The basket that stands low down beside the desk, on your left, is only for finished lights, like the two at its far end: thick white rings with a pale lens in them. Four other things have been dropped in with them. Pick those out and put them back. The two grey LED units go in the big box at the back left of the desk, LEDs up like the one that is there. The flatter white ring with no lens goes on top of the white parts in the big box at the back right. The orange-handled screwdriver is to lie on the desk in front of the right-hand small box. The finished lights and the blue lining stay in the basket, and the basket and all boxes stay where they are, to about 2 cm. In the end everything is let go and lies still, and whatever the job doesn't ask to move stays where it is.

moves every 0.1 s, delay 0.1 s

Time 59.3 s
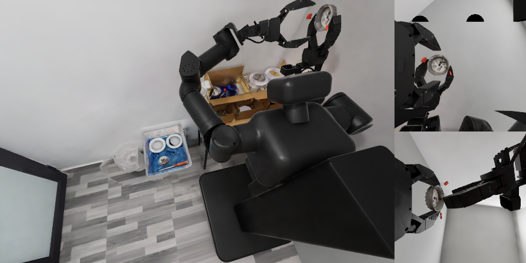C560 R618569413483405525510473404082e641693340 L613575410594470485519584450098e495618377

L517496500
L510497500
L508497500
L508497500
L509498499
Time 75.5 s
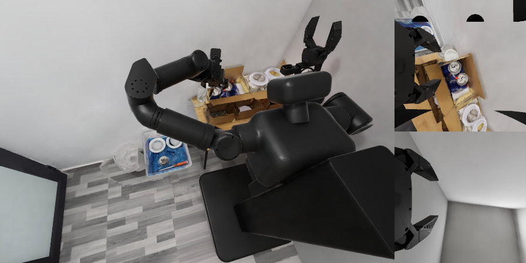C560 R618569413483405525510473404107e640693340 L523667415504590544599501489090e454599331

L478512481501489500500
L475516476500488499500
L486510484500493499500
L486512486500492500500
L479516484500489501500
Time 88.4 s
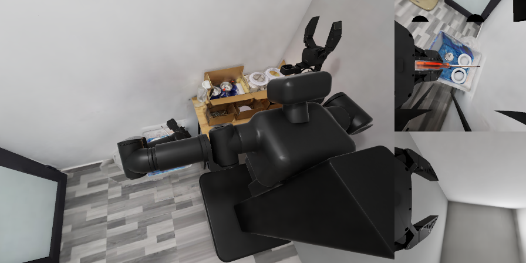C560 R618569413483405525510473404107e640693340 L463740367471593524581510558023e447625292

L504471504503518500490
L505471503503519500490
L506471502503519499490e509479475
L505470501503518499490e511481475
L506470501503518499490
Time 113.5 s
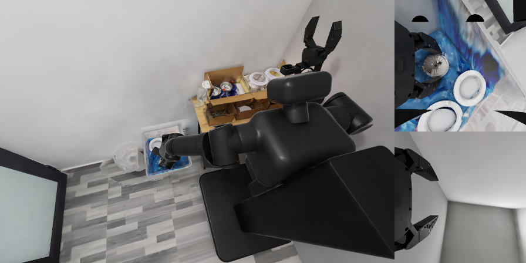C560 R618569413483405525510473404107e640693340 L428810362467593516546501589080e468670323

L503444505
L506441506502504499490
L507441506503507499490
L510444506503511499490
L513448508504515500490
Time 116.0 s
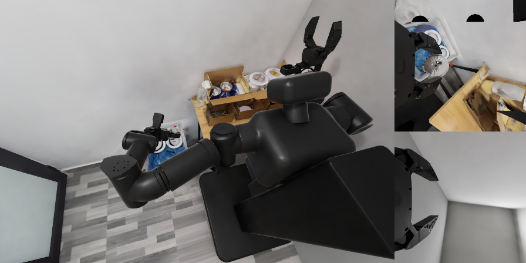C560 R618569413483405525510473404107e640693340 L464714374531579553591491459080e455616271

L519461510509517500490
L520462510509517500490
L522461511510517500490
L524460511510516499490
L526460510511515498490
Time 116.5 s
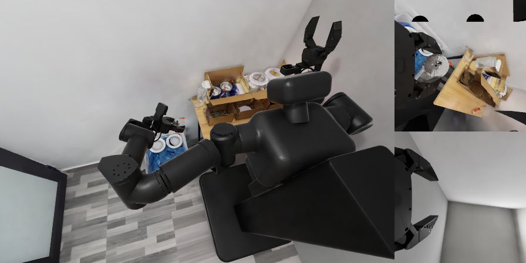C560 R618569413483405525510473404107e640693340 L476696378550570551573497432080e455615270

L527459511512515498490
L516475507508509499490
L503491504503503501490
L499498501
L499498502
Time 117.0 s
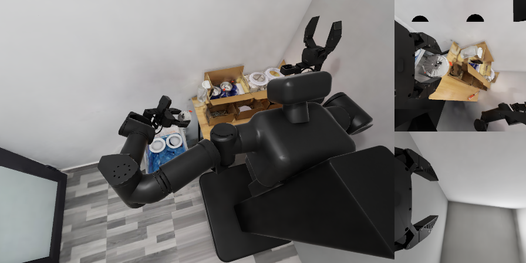C560 R618569413483405525510473404107e640693340 L484686380558564550563503423080e455616270

L499498502e501504497
L499498502e501504497
L500498501
hold
hold
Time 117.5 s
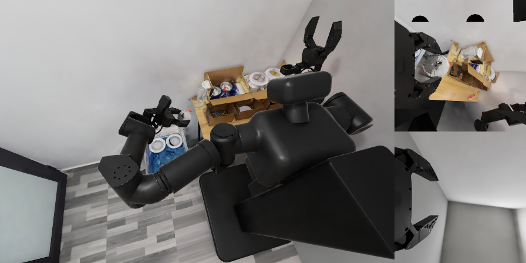C560 R618569413483405525510473404107e640693340 L483686381558564550563503422080e455617271

L499498501
L499498501
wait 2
L513483504506506498490
L527467507511512497490
L535461510513513496490
L536460511513513495490
L537460511514513494490
L538460511514513494490
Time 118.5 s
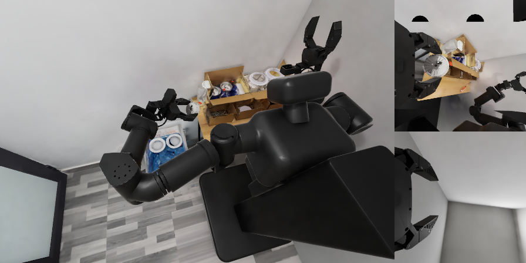C560 R618569413483405525510473404107e640693340 L500667385574548548545517412080e453619274

L540461510514512494490
L541461510515511493490
L541461510515511492490
L541462510514511492490
L541462511514510492490
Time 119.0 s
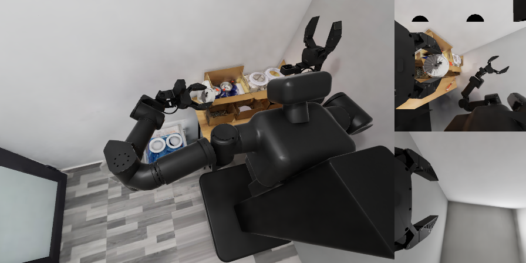C560 R618569413483405525510473404107e640693340 L521647390588526540530536412079e449623286

L541462510515509492490
L541463510514509491490
L541463510514510492490
L540463511515510492490
L539462511515510492490
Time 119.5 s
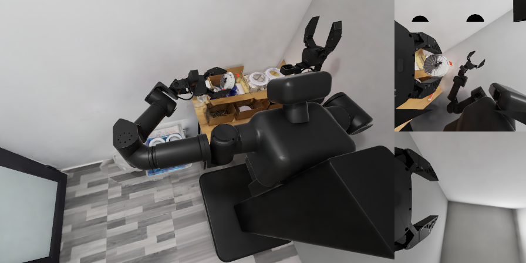C560 R618569413483405525510473404107e640693340 L543628395596503527521555419079e447626307

L539463511514509492490
L540462511515509492490
L540462511515510492490
L539461511515509491490e521496560
L539461512515509491490e527494559
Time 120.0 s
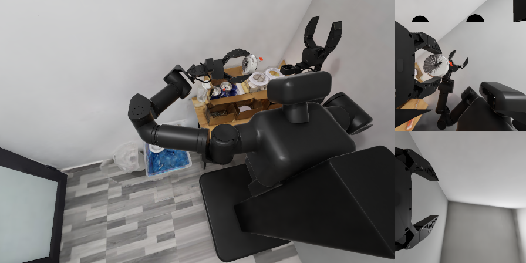C560 R618569413483405525510473404107e640693340 L564608400598483508518572433079e453628336

L539464512514509492490
L540462513513508492490
L541461512513508492490
L542461512511506493490
L542462512509505495490
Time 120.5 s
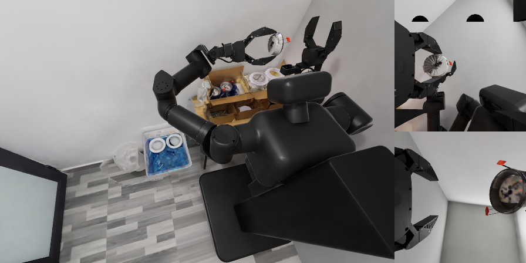C560 R618569413483405525510473404107e640693340 L587590404595471487518583447079e472625363

L543463510505502497490
L545465510
L539474508
L534481506
L519490505
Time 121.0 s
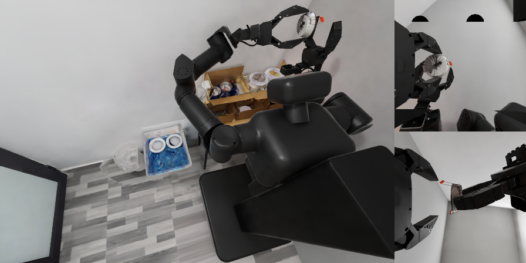C560 R618569413483405525510473404107e640693340 L608577408594470483519585450079e490620375

L517493504
L519494507
L520494504
L511495504
L509495503
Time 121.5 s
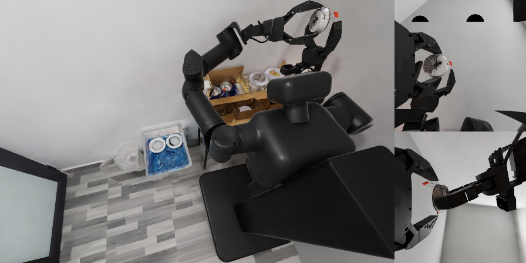C560 R618569413483405525510473404107e640693340 L617575409594470483518585451079e498618378

L510496503
L509496503
L507496504
L506497503
L505497502
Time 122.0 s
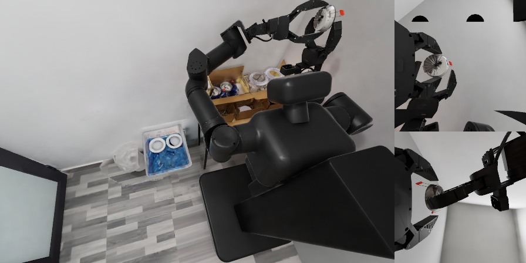C560 R618569413483405525510473404107e640693340 L621574410594470483519585451079e502617379

L505497502
L505497502
L505497502
L502497502
L500497502
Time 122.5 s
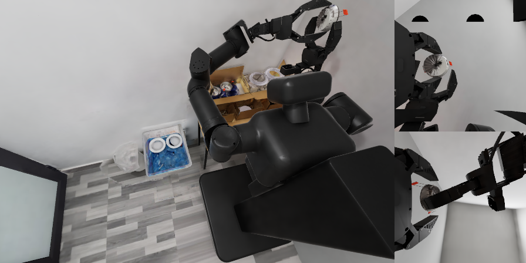C560 R618569413483405525510473404107e640693340 L623574410594470483518585451079e504617380

L500497502
L500497502
L500498501
L499498501
L499498501
L499498501
L499498501
L499498501
L499498501
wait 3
R500500500500500500460
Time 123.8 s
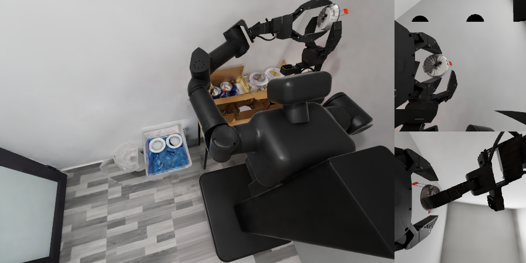C560 R618569413483405525510473404107e640693340 L623573410594469483519585451079e504617380

R500500500500500500460
R500500500500500500462
R500500500500500500477
R501500499500500500485
R501500499500500500485
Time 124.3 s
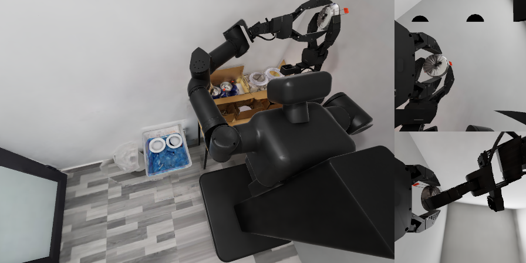C560 R618569413483405526510472404081e640693340 L623573410594469483519585451079e504617380

R500499499500500500485
R500499499
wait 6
L501501500501500500520
L501501500501500500520
L500500500500501500517
R500501502 L501500496500501500507
R500501501 L501499496
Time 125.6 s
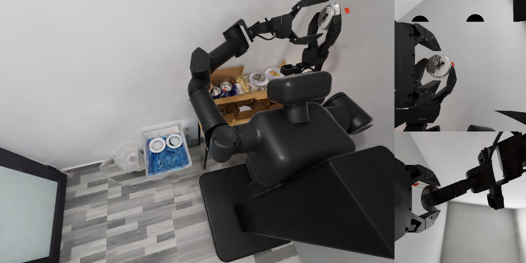C560 R618569412483405525510473404081e640693339 L623573412594469484519585451098e504617380

L501500496
L500500496
L500500496
L487501494
L473503492
L467505492
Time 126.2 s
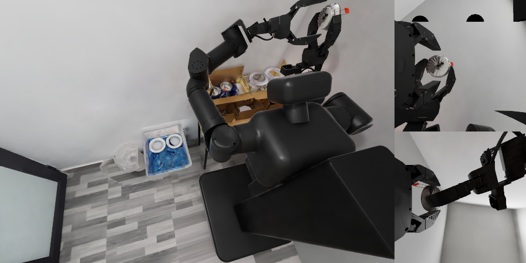C560 R618569413483405525510473404081e640693339 L617573411594469485520585451098e500617379

L471506490
L476505491
L481503492
L490502493
L492502494
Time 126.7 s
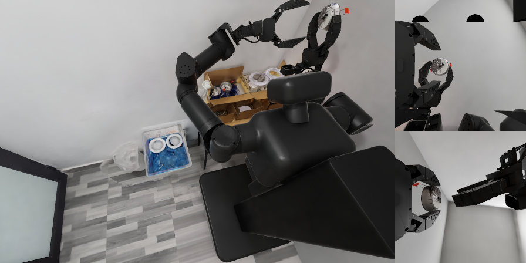C560 R618569413483405525510473404081e640693339 L606575409594469485520585451098e490619375

L491503493
L490502495
L492502494
L494502495
L495502495
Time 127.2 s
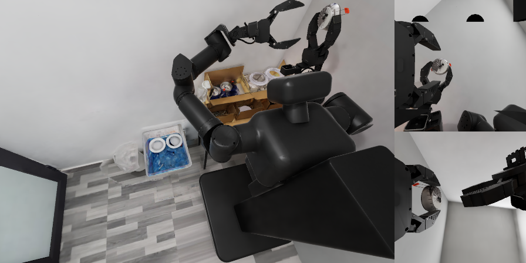C560 R618569413483405525510473404081e640693339 L602576409594470484520585451098e486619373

L495501495
L494501495
L495501495
L498501495
L500501495
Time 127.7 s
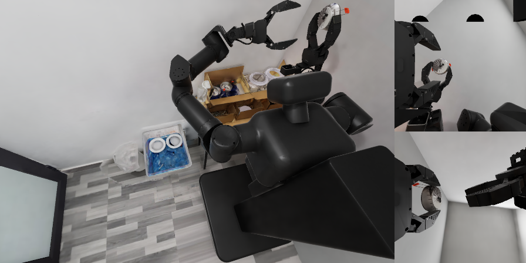C560 R618569413483405525510473404081e640693339 L599576408594470484520585451098e485620373

L500501496
L500501496
L500501496
L500500496
L500500496
L500500496
L500500496
L501501496
L501501497
hold
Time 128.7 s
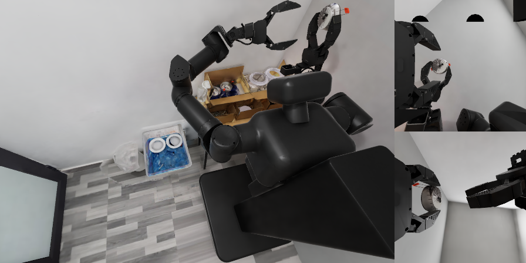C560 R618569413483405525510473404081e640693339 L599576407594469484519585451098e484620372

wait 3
R501500501e500500501
R502500501500498501490e500500501
R504499501499496503490e500500501
R505498500499495504490e500500500
R506498500498494505490e500500500
R508498501497492506490e500500500
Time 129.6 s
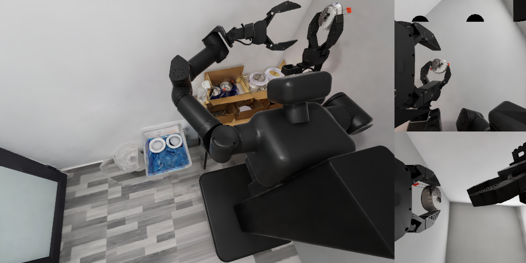C560 R621569414487405527519471406081e640693339 L599576407594469484519585451098e484620372

R509498502497491506490e500500500
R510498503496490507490e501500500
R511499504496488508490e501500500
R510499504496487509490e500500500
R509500507495486509490e501500500
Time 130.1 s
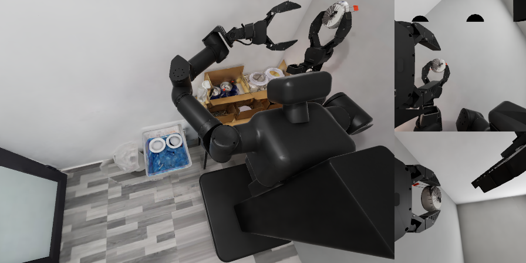C560 R627568416495405532542469415081e640693339 L599576407594469483519585451098e484620372

R509501508494484509490e501500499
R508502508494483510490e501500499
R508502508494482510490e501500499
R505503510494480510490e501500499
R504504510494480510490e501500499
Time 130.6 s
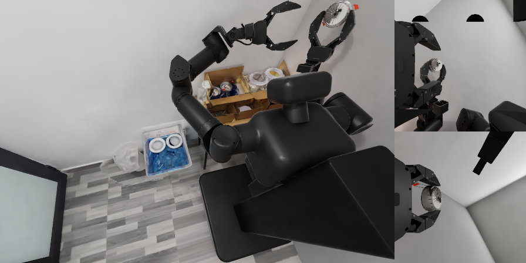C560 R632570421500410543573471438081e640693339 L599576407594469483519585451098e484620372

R501505511494479510490e501500499
R499505511494478510490e501500499
R496505511494477510490e501500499
R494505509494477510490e501500499
R491505508495476510490e501500499
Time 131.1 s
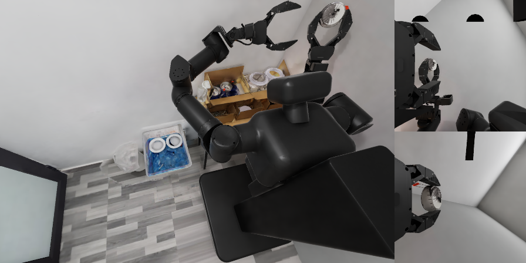C560 R632573428497415553596483477081e640693338 L599576407594469483519585451098e484620372

R489505506495475510490e501500499
R487505505496475509490e501500499
R486503503497475509490e501500499
R486502502497474510490e501500500
R485502499497474510490e501500499
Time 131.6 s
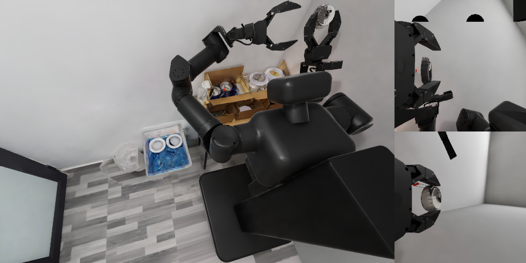C560 R626575431487418556597502525081e641693337 L599576407594469483519585451098e484620372

R485500496498475509490e502500499
R485499493499475509490e502500499
R486498492499475509490e501500499
R487497490499476509490e501500499
R489495488500477510490e501500499
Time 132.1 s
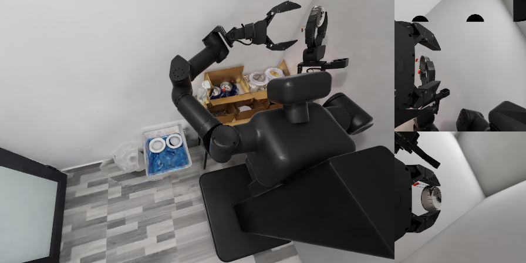C560 R619575428477416550573519566081e641693337 L599576407594469483519585451098e484620372

R490495487501477510490e501500499
R492495487501478509490e501500499
R494495487501479509490e501500499
R496494486501481509490e501500499
R498494487501482508490e501500499
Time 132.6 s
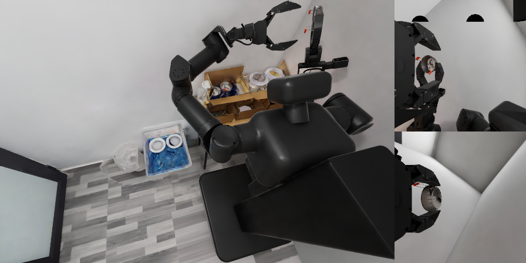C560 R616573422475411539537528588081e641693336 L599576407594469483519585451098e484620372

R499494487502483508490e501500500
R501495488502484508490e501500500
R502495489502485508490e501500499
R502496490501487507490e501500499
R502496491501489506490e501500499
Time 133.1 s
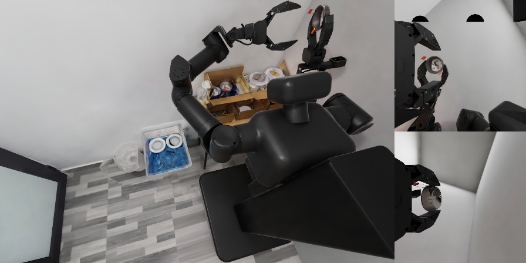C560 R617570416479407530506529595081e641693336 L599576407594469483519585451098e484620372

R502496492501490505490e501500500
R502497494501492504490e501500500
R502498494501494503490e501500500
R501498495501495502490e501500500
R500498497501497501490e500500501
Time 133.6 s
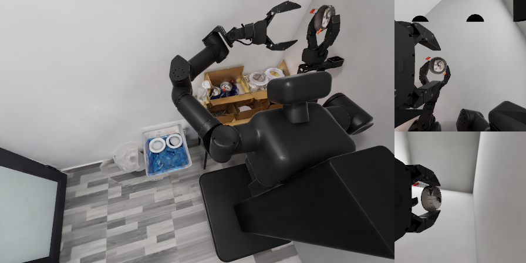C560 R619569413483405526490528595081e641693336 L599576407594469483519585451098e485620373

R500499498e500500501
hold
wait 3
L514498503
L529496505
L523496504500499501500
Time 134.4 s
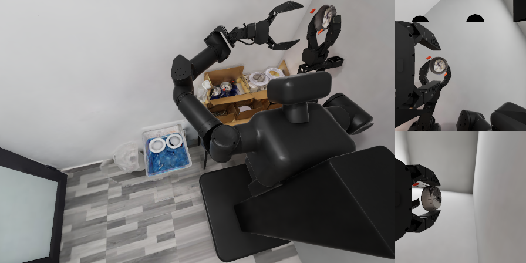C560 R619569413483405525489527596081e641693336 L605576407594469483519585451098e488619374

L518496505
L519496506
L521496504
L512496504
L509497504
